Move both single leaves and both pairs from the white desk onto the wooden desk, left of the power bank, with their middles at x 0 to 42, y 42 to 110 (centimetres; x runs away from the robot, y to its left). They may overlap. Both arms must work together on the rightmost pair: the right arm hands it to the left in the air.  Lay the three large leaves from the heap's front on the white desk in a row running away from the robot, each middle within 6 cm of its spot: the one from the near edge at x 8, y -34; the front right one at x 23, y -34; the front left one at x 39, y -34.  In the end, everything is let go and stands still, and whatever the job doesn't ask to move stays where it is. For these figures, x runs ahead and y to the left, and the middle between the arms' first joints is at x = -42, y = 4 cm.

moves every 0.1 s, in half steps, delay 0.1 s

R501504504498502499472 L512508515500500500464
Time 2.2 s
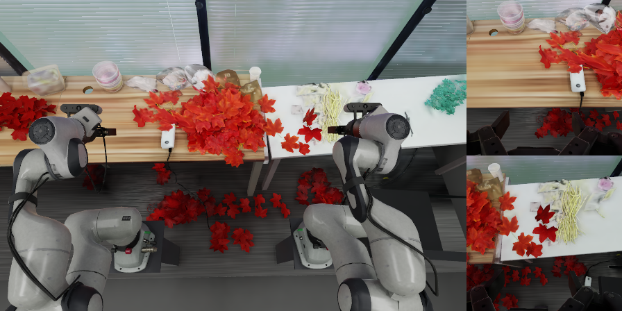C565 R616729386500588547600499501088e600681236 L378727382498587549600502501087e398683231

R501508509498502499472 L526516530501500498464
R501512515496504499473 L544526551501502496466
R501514522496506499490 L561534569502502494483
R500512525496508499500 L570538576500502494500
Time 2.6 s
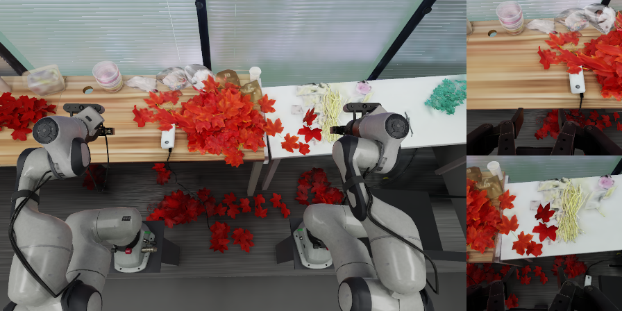C565 R616730386500589546600499501060e600680237 L380729385498587549600501501052e397681233

R500512532496510499500 L575540580500502494500
R501512534496512499500 L574538581500500494500
R503512537494512498500 L573536583500500494500
R504506531497510497500 L558524566500500494500
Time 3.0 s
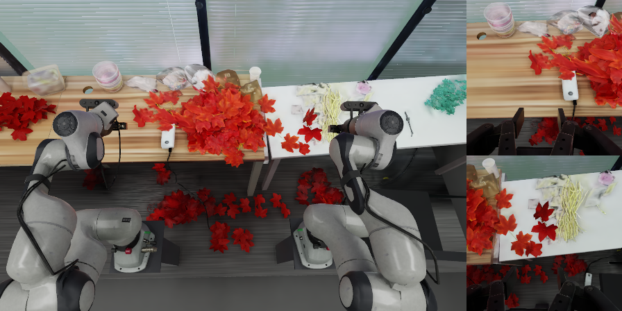C565 R616734389502590544600499498060e600676240 L389735394500587550600500500051e395673242

R506506534495512496500 L558520566500502494500
R506508538495514496500 L563520571501502492500
R507510542495516496500 L571522578501500492500
R509506537495512496500 L561518564500500494500
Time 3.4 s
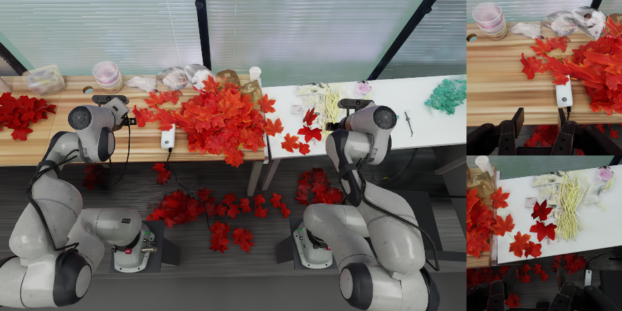C565 R616737393504591542600499494060e599672245 L396740402502587550600498499051e394665252

R510508539494512498500 L565522566500500494500
R510510541494514498500 L568524569501500492500
R508512545494514498500 L577526574501502490500
R508508539495512496500 L565520559501502492500
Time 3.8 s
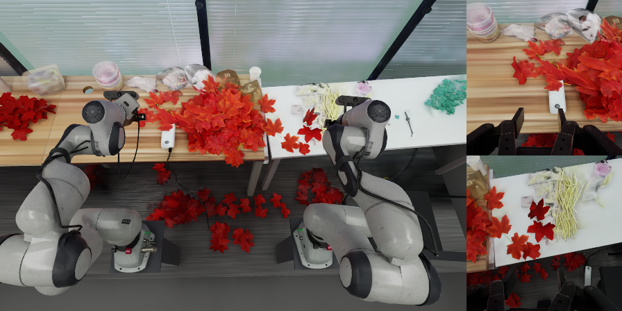C565 R616740396506592539599498489060e598667252 L404744410503587550600497499051e395660262

R508510540495512496500 L572522557501502492500
R509510543495514496500 L578522557501500492500
R508512545493514496500 L590524559503500491500
R508508539495512496500 L575518548503500491500
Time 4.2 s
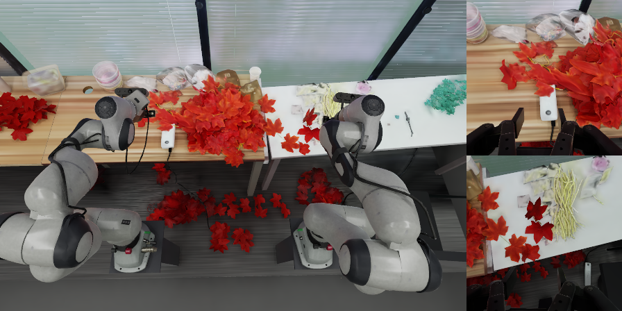C565 R616743400508593535599497485060e598663259 L412748417506587550600495498051e395656273

R510510541495512496500 L580522545501500490500
R511510544496514494500 L584522540501500490500
R510512546494514494500 L596524542501502490500
R510508541496512494500 L581518535503502491500
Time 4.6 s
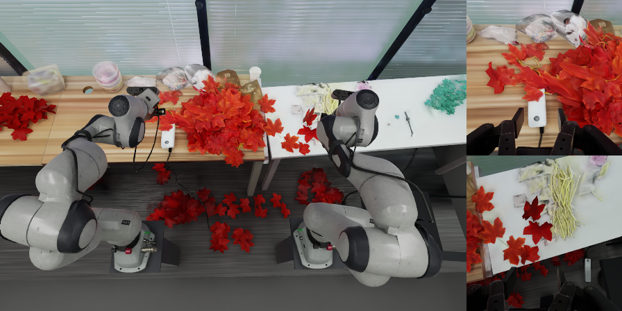C565 R616746404510594532598496480060e597660266 L422753421508586550600492497051e397655282

R509510543496512494500 L585518528503502491500
R510512546495512496500 L589518525503500491500
R510514547495514496500 L601520521503500491500
R510510541496510494500 L580514518503500492500
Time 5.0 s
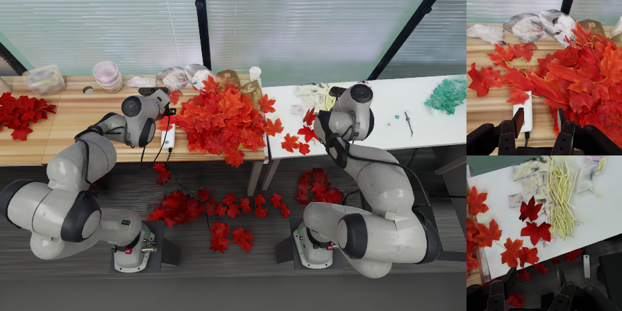C565 R616749408512595528597495476060e597657273 L434756424512586550599489496051e399654288

R509510543496512494500 L580514514503502492500
R508512545496512494500 L578514513503502492500
R510514547495514496500 L590514509504502493500
R510510541497510497500 L573510509504502495500
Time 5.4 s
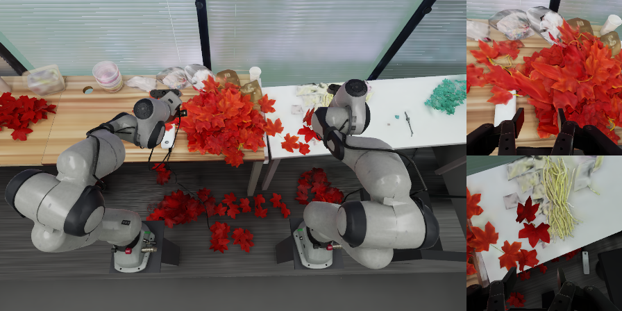C565 R616752412514596524596493472060e597655281 L446759424515585550599485495051e401654293

R509512543495510496500 L577510504504502495500
R508512545496512494500 L580510501504502495500
R508514547494514494500 L589512498504500493500
R506510540495510496500 L572508499504500493500
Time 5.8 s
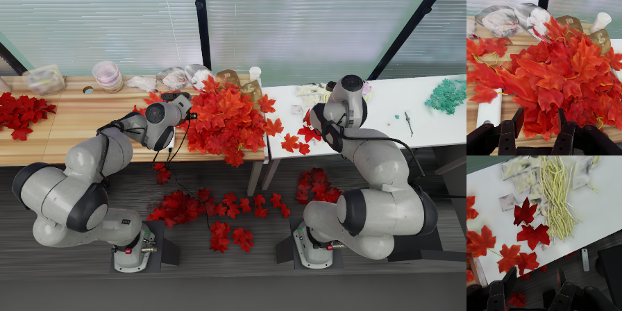C565 R616755417516596521594492468060e598654288 L457762422517585550598483494051e403654296

R506512540495510496500 L577510498503502492500
R508514540493512496500 L579510497503502492500
R509516543493514496500 L590512494503502491500
R507512536493512496500 L575508497503502492500
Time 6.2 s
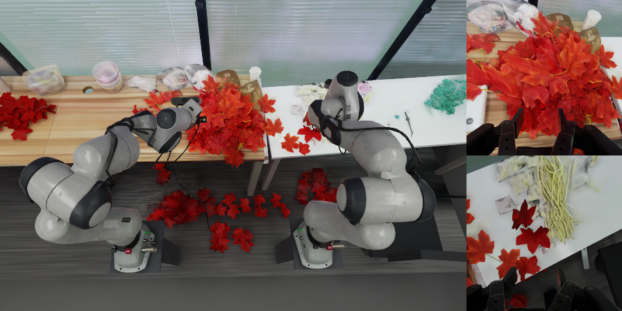C565 R616758421517597518593490464060e599654295 L468764419519584551598481494051e405654299

R507512536493512496500 L579508497503502491500
R507512536491512495500 L583508498503502491500
R508514540491514495500 L595510494503502491500
R506510534493512496500 L579506497501502490500
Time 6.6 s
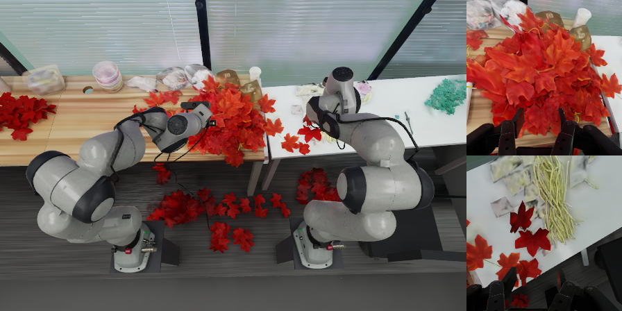C565 R616761425519597515591488460060e600654303 L479766416521582552598479493051e406655304

R506512538492512497500 L583508496499504489500
R508514539492512497500 L583510496499504491500
R508516540491512495500 L594514491499502491500
R507510536493510496500 L578510494498502493500
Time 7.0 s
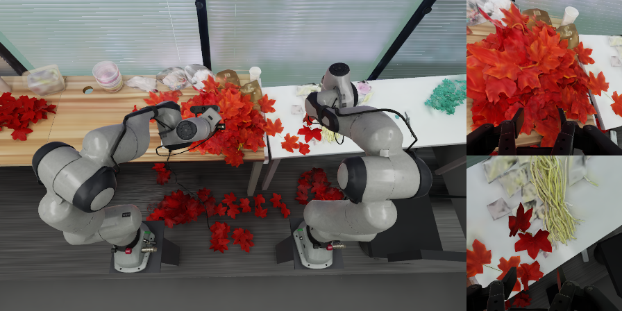C565 R616764429520597511589487457060e602655310 L490768413526581553596475491051e405656311

R504512537493512496500 L585512492500502494500
R506512540493512496500 L589512492500502494500
R507514542491514495500 L597514488503500492500
R505510535493510496500 L580512495
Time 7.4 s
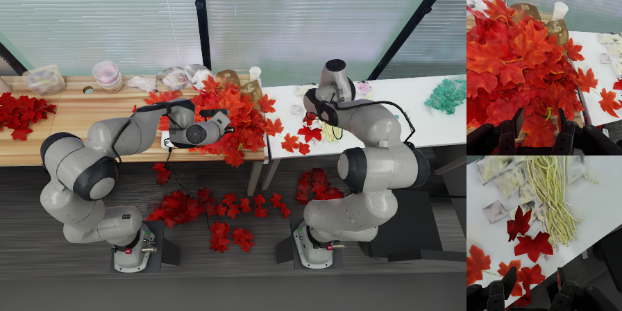C565 R617768433521598506587485453060e604656317 L501770410529580552596472490051e405658319

R504514537493510496500 L582514495502502494500
R504514539493512496500 L585514497502502494500
R503516541493514496500 L595516494502502494500
R501510536493512496500 L579514497
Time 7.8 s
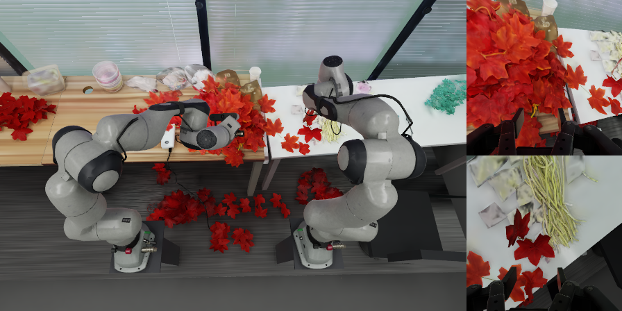C565 R617771437522598502585482450060e605658324 L512772407532579552595470489051e408661325

R500512538493510496500 L584514494502502494500
R499514540493512496500 L586514495503502492500
R499516542493512496500 L595516494503500492500
R499512535493510496500 L579512497502500494500
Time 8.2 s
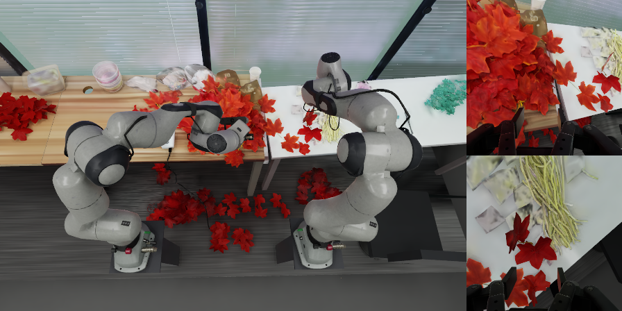C565 R617774441522598498582481447060e607661331 L523774404534578552594467488051e411665331

R500512538493510496500 L583514496504500495500
R499514540493512496500 L588514495504502493500
R501514542492512493500 L597516492505500491500
R501510536494510494500 L582512495504500493500
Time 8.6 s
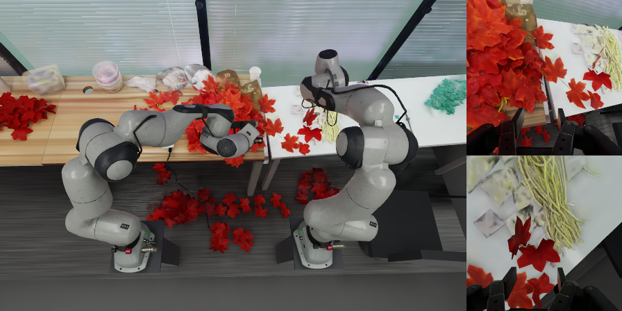C565 R617777445522597494580479444060e608664337 L534776401537577552593465487051e416669336

R502514539494510494500 L586514495504500493500
R504514539494512494500 L590512494504502493500
R505516542492514493500 L599514493504502493500
R504510537494512494500 L581510497504500493500
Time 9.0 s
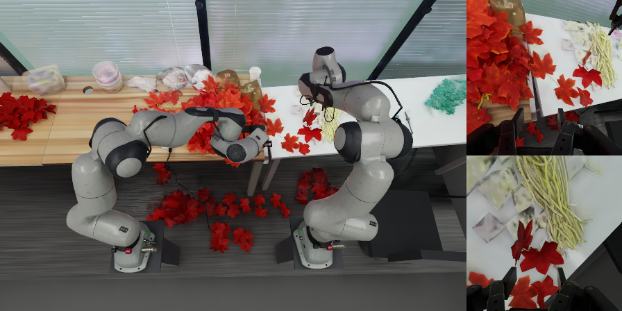C565 R617780449522597490577476441060e609668344 L545779398539576552592463486051e422674339

R504512539494510494500 L585516497504500493500
R505514542494512494500 L589518498504500493500
R506516544494512494500 L600520497505500491500
R504512537494510494500 L582516500504500493500
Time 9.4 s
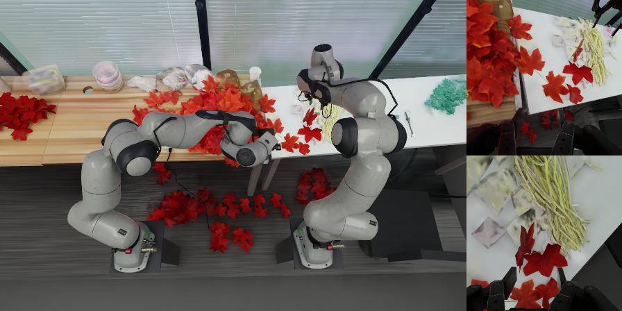C565 R617783453522597486575474438060e609673350 L556781395541575551591461485051e428679342

R504514539494510494500 L585526505505500491500
R504514539494512494500 L587534510505500491500
R504514544494512494500 L594540514506500489500
R504510537494510494500 L578534513504500493500
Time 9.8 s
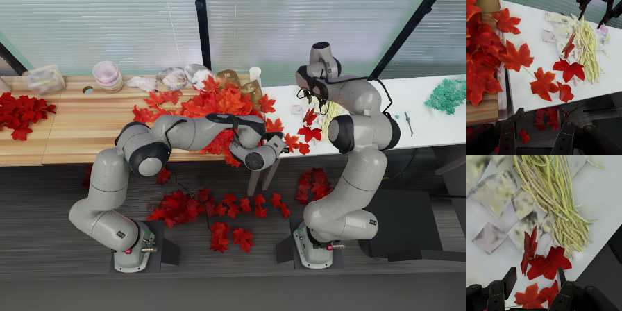C565 R617786457522596482572472436060e610679356 L566785394544573551589458483051e435687344

R503510535494510494500 L578542520505500491500
R504510533496510494500 L575550527505500491500
R503508535496510494500 L580556533506500489500
R503504528496510494500 L567544526505500491500
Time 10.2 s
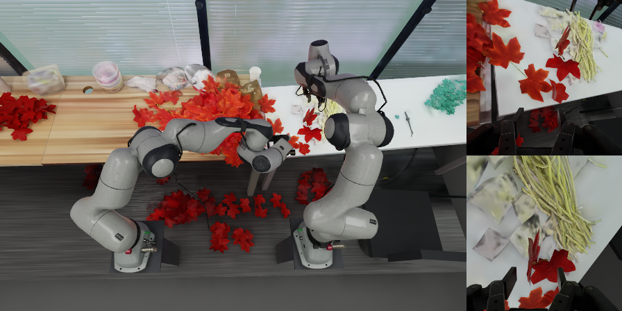C565 R617789461522595479569470435060e609685361 L575792395546572552588456483051e442696346

R502502526496508494500 L568546525505502491500
R501502523497508495500 L561540525505502491500
R499500521497508495500 L559534526505504491500
R500500519497506495500 L556528523503504491500
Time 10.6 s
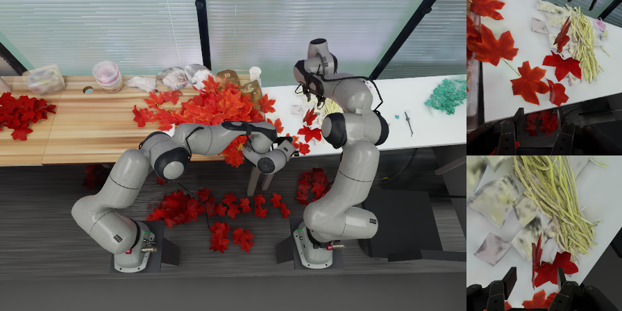C565 R617791464522595476567468433060e609689364 L581801398547571552587454483051e447706347

R499498516497506495500 L550524521505504491500
R499496515497506495500 L541514516504504493500
R500496513499506496500 L538510513506506494500
R500494513499506496500 L534506511506506494500
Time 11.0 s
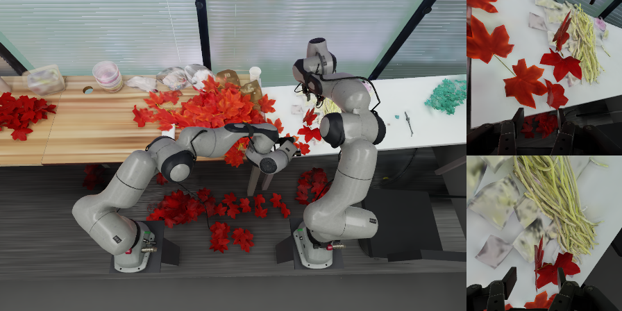C565 R617792465522594475566467433060e609692366 L586806400549570552586452484051e451713348

R501494511499504496500 L532504511506506496500
R501494511497504495500 L532506511506506496500
R499494510497504495500 L532506511506506496500
R501496511497504495500 L530506510506506496500
